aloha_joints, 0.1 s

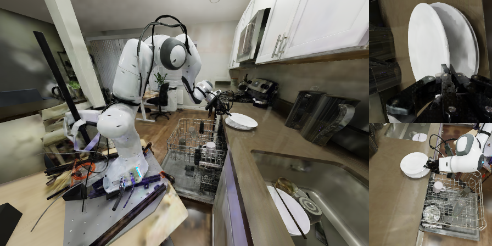R joints -20 26 29 -106 -82 116 31, 700 -104 63, 33 -75 -57, -24 52 -82, 5. Camera -19 -501 362, 53 72 -45, 81 -58 1
[-0.348, 0.460, 0.500, -1.853, -1.426, 2.030, 0.538, 0.06]

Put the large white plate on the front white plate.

[-0.348, 0.459, 0.500, -1.855, -1.426, 2.030, 0.539, 0.03]
